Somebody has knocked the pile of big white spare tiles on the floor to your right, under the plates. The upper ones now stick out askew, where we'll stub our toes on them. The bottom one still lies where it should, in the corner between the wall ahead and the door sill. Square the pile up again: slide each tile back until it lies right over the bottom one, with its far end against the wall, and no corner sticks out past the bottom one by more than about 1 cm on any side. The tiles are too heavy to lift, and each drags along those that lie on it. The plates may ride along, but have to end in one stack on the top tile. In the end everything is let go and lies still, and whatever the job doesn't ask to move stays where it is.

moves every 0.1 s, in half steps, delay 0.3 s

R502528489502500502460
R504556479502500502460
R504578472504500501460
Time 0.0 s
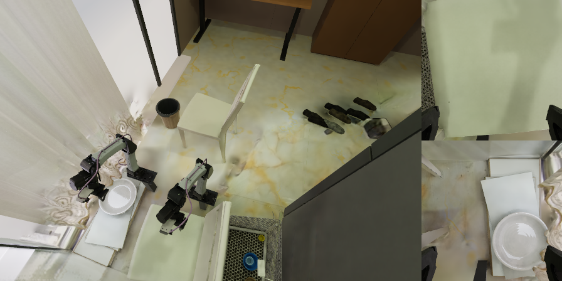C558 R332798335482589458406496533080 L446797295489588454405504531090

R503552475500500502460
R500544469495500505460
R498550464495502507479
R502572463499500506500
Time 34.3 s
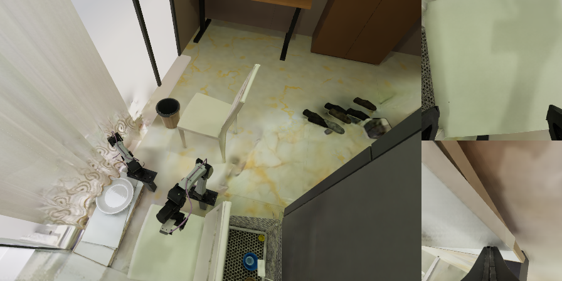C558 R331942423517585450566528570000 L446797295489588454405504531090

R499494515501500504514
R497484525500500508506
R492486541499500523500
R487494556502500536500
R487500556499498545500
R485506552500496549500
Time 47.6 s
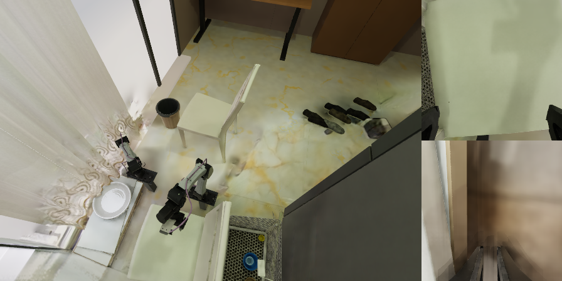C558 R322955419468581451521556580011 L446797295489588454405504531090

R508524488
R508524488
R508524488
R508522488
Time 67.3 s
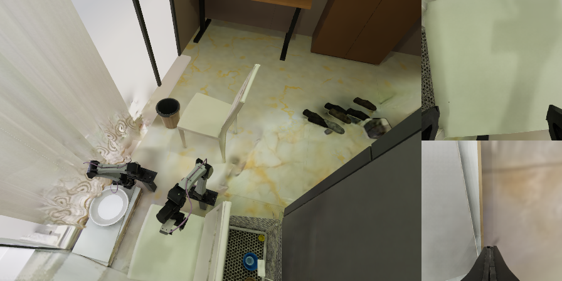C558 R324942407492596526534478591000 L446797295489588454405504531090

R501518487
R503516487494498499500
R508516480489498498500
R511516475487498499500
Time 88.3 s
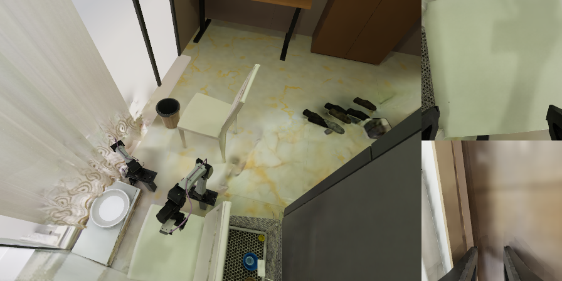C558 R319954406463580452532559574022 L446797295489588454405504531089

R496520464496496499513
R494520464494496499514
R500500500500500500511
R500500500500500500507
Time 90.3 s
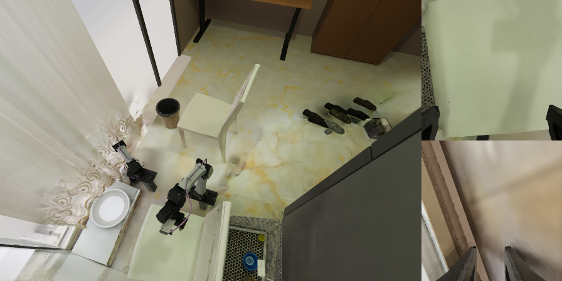C558 R317954407453576455553565555022 L446797295489588454405504531089

R475494528510508508500
R477494527510504510500
R479494527510502510500
R481494525510502508500
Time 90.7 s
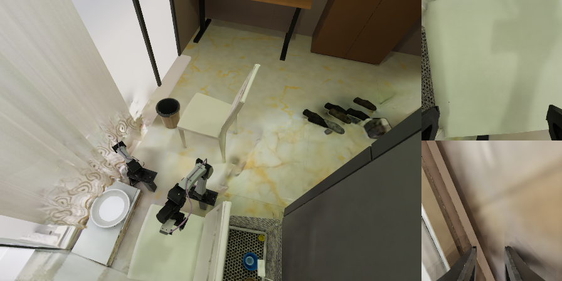C558 R316954407451576457557566549022 L446797295489588454405504531089

R482494522510502508500
R486494519508502507500
R491496514505500503500
R496496509
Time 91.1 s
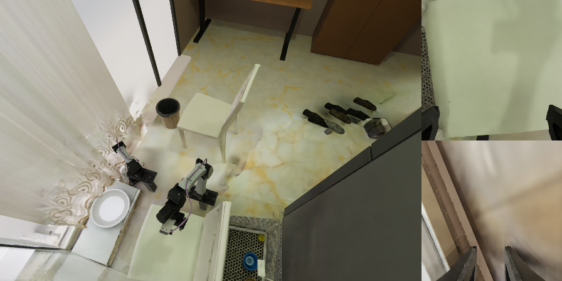C558 R314954408449575459556566550022 L446797295489588454405504531089

R495496507
R495496507
R497498505
hold
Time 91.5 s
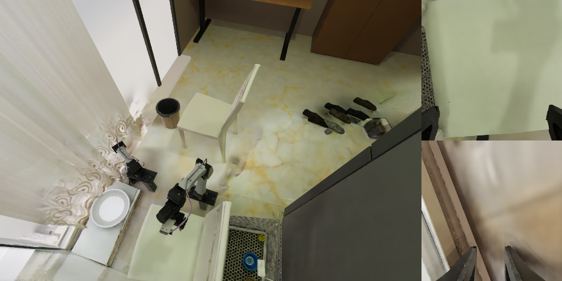C558 R314954409448575460555566551022 L446797295489588454405504531089

R503502497
R503502497
hold
hold
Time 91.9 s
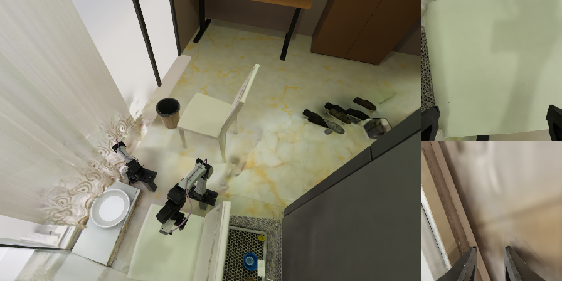C558 R313954410447575460555566552022 L446797295489588454405504531089

hold
hold
R493498495500502502500
R486498491500504502500
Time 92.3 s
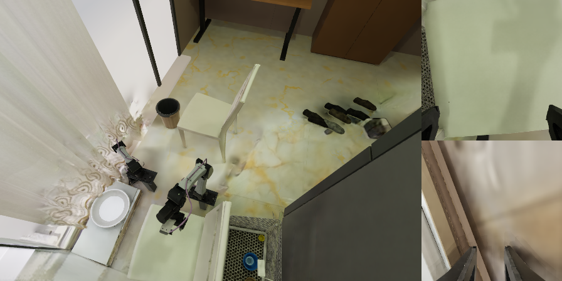C558 R313954409448576460555565552022 L446797295489588454405504531089

R486498493
R489498488
R493500487
R499502486
R501506484
R504508481
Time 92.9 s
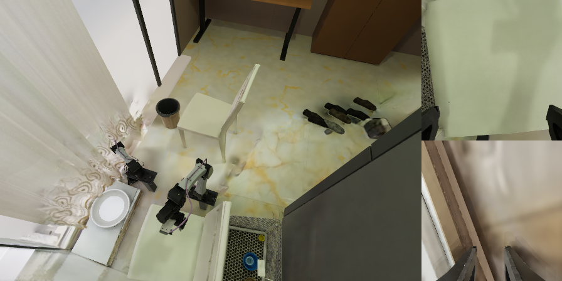C558 R311953409447576462555565552022 L446797295489588454405504531089

R508512478
R508514480494502499500
R508516480494500499500
R506514482494500499500
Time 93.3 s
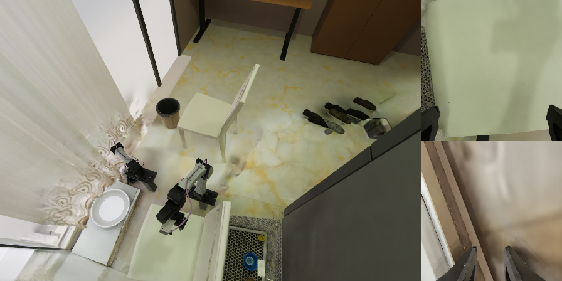C558 R310953409446576464556564553022 L446797295489588454405504531089

R506510482494500501500
R506510482
R506510482494500501500
R506510482
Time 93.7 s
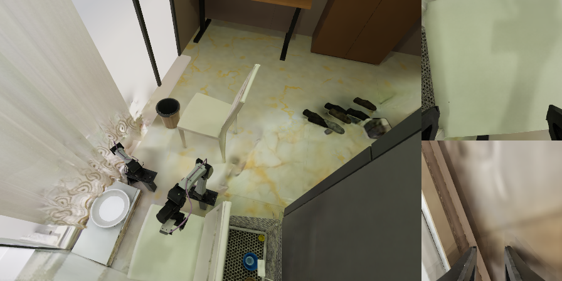C558 R310954409446576464556564552022 L446797295489588454405504531089

R506510482
R506510482494500499500
R506510482
R506510482
R506510482
R506510482
R506510482
R506510482
R499510488498496500500
R494512491502494502500
R494514491502492500500
R497516486502492500500
R496518482502490500507
R496520480502488500507
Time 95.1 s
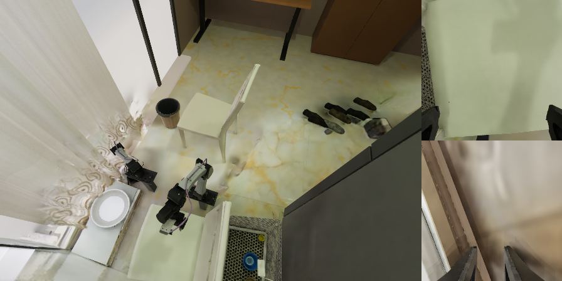C558 R310954409446576463556565552021 L446797295489588454405504531089

R496522480502488500509
R493524479502488500509
R493522479502488500511
R493522479502488500511
R491522477502488500513
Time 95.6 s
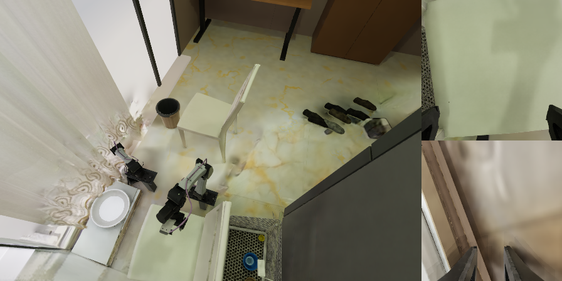C558 R310954409446576463556565552021 L446797295489588454405504531089

R491522477504488499512
R491522477504488499513
R491522477503488497512
R489522478504486499513
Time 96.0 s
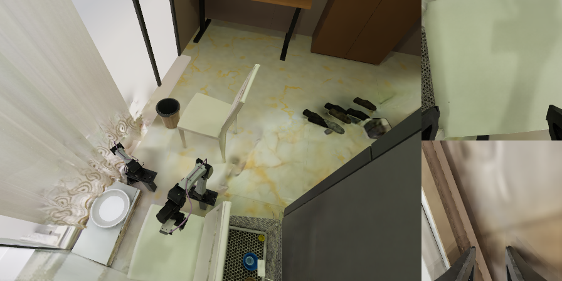C558 R310954409445575463555566552026 L446797295489588454405504531089

R489522478505486497512
R489522476506486499513
R489522476506486499512
R488522474504486499513
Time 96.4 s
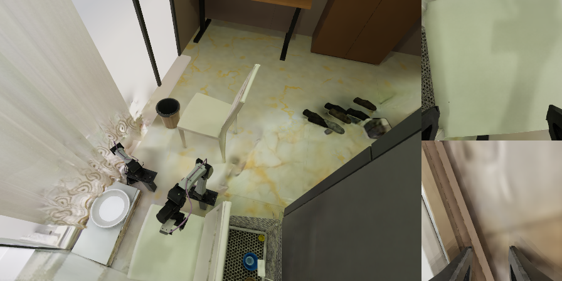C558 R309954409445575463555566551031 L446797295489588454405504531089

R488522474504486499512
R500500500500500500510
R500500500500500500500
R501508494
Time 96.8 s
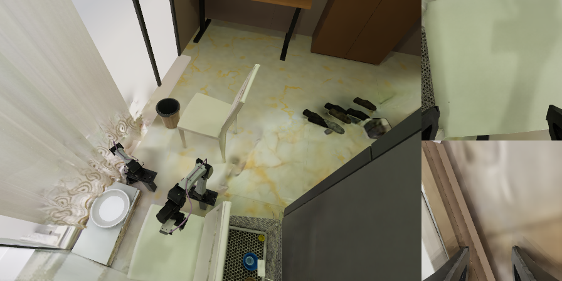C558 R309952410444575464556566550043 L446797295489588454405504531089

R492508493502492502500
R504508499
R504508501
R504508501
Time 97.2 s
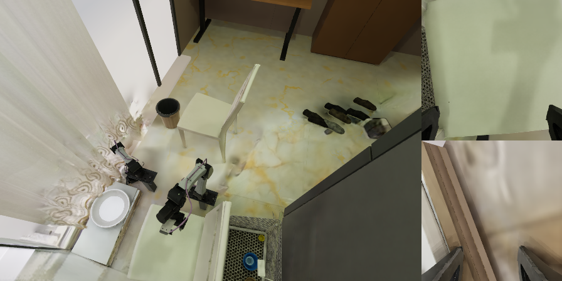C558 R309952410444574463555567550045 L446797295489588454405504531089

R508498500503494503489
R510490500504490507489
R513490495503486512483
R512492489501482516489
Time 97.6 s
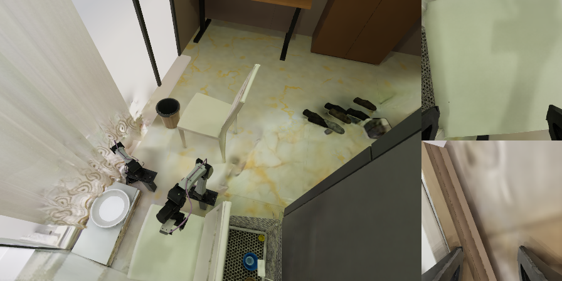C558 R310952410444574463554567551037 L446797295489588454405504531089

R511494483500478518494
R510498479500478518500
R510496481499484515500
R509494484498490509500
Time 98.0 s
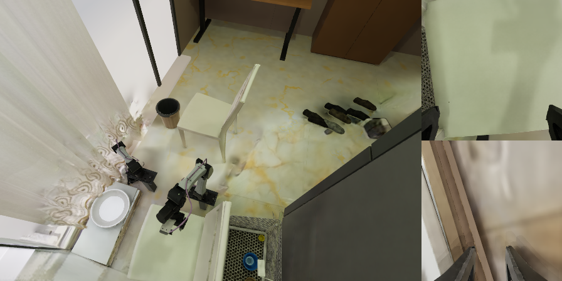C558 R311953410443572460547568556024 L446797295489588454405504531089

R504492489497496507500
R501494494
R501494496
R501494496
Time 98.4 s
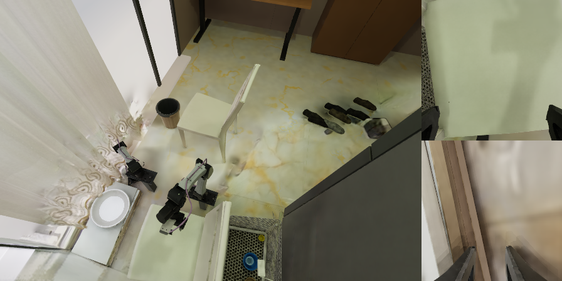C558 R312953408442570458542570558024 L446797295489588454405504531089

R500494498
R500496498
hold
hold
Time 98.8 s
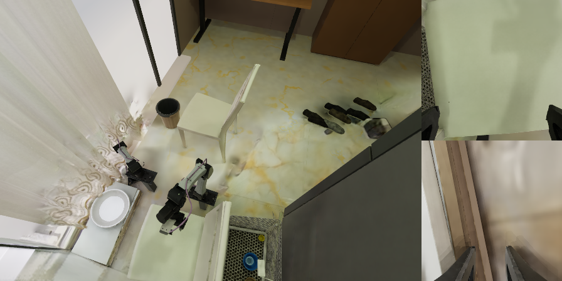C558 R312952408442569457541571558024 L446797295489588454405504531089

hold
R501502496
R498506490498500498500
R499506484
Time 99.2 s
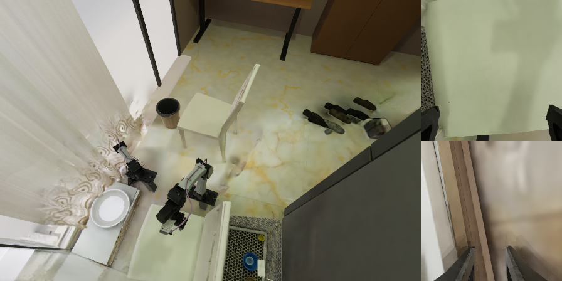C558 R312952407441568457540571558024 L446797295489588454405504531089

R497506484
R496508489
R497510486
R497512488
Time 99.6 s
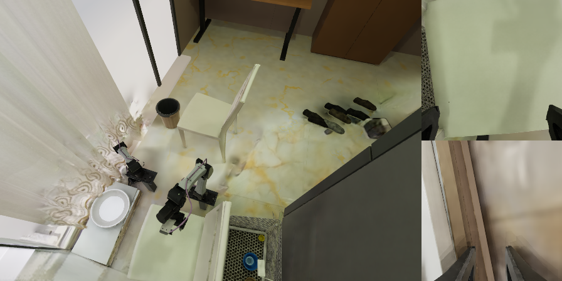C558 R312953406441568457540571558024 L446797295489588454405504531089

R498512490
R498508492
R498508492
R500508492
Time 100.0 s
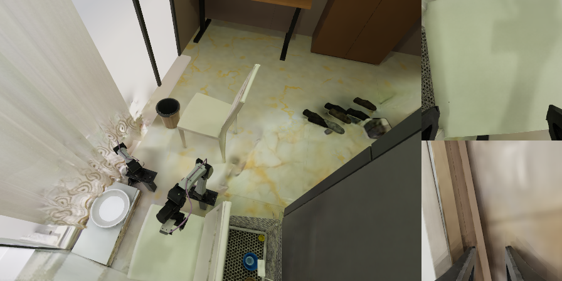C558 R312954406440568458540571558023 L446797295489588454405504531089

R498508492
R498508492
R498508492
R498508492
R498508492
R498508492
R500508492
R500508492
R500508492
R498508492
R499504496498498498506
R500498500500498500506
R500498502500498500509
R500498502500496500508
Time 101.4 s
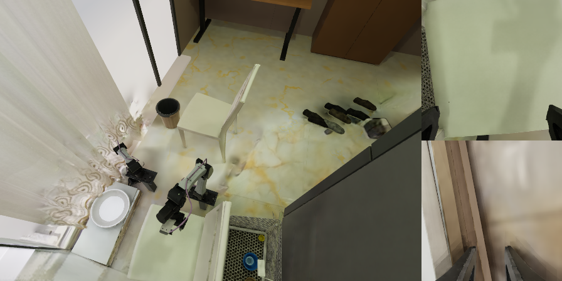C558 R312954406440568458540571558023 L446797295489588454405504531089

R500502498500494498510
R496506493500492498508
R495512487499488496510
R492516481499486496510
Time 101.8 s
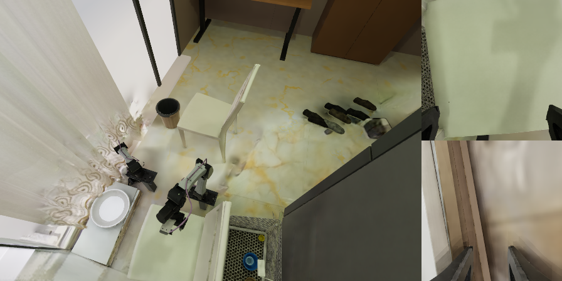C558 R312953407438567459538571559029 L446797295489588454405504531089

R489518478500484498512
R489518476500484498512
R490516473499484496515
R488514472499484496515
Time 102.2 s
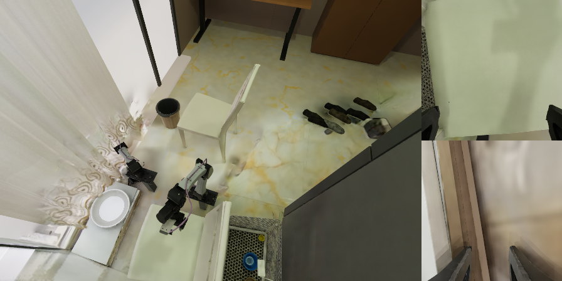C558 R312953407438567459538571559030 L446797295489588454405504531089

R488514472499484496517
R488514472497486497517
R500500500500500500516
R500500500500500500505
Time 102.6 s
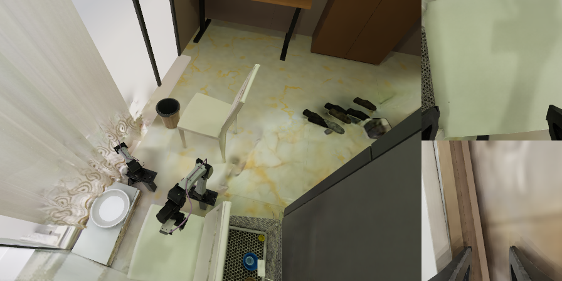C558 R312953408437567460537571560037 L446797295489588454405504531089

R504510499
R514518499
R512518499
R512518497499498494500
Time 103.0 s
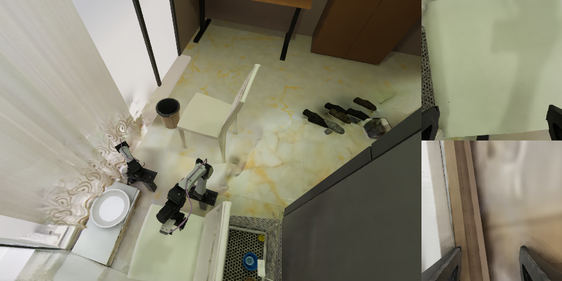C558 R312952409435565461536572560047 L446797295489588454405504531089

R512518497500498490500
R512520499502500489500
R512520499501500487500
R514512499501502485486
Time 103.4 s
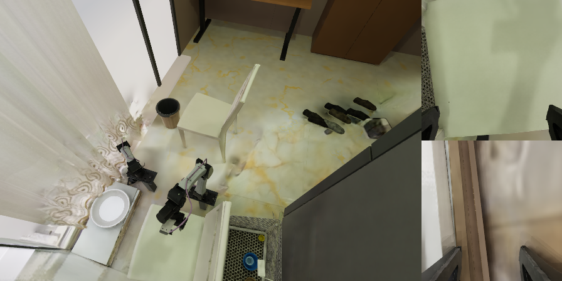C558 R312951409433562460533574559047 L446797295489588454405504531089

R516504499501502484486
R515504493501506475478
R508502490500508471485
R499502494502510469492
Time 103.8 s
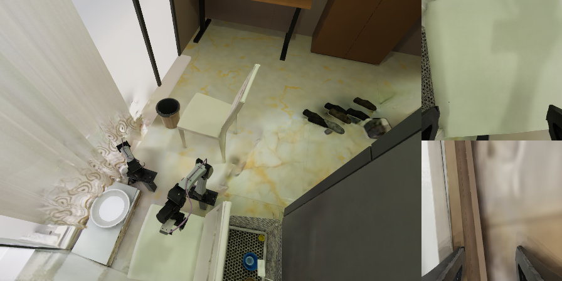C558 R313953409435565461536572559034 L446797295489588454405504531089

R486502509506514472500
R478498523507514484500
R475494526507512492500
R477494525506508501500
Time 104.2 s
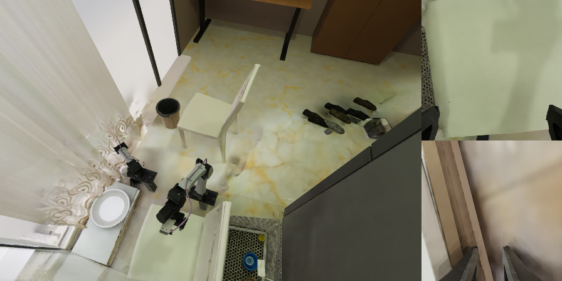C558 R317955404448576460550565557019 L446797295489588454405504531089

R477494525507506503500
R477494525507504505500
R476494523509502504500
R478494523509502504500
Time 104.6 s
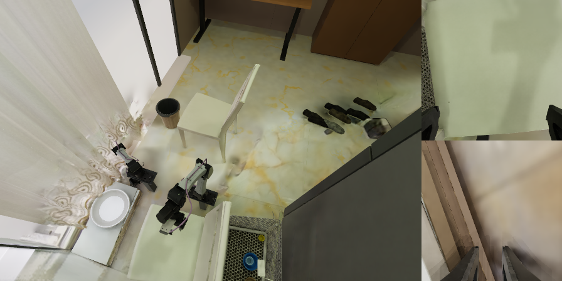C558 R317955404449577461554564555018 L446797295489588454405504531089

R482494520507500505500
R488494513
R496496501
R503498495
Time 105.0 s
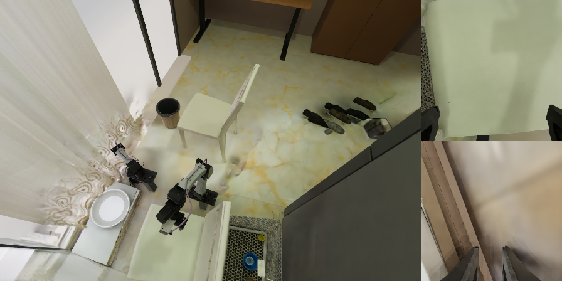C558 R315954407449578464554562557018 L446797295489588454405504531089

R505498493
R503498493
R503498493
R505498493
R503498493
R503498493
R503498493
R503500495
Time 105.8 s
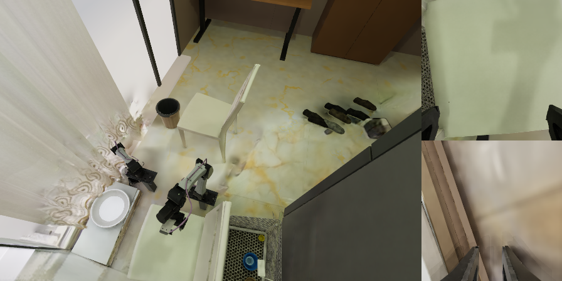C558 R314954408448578465554562557018 L446797295489588454405504531089

R503500495
hold
hold
R496500493
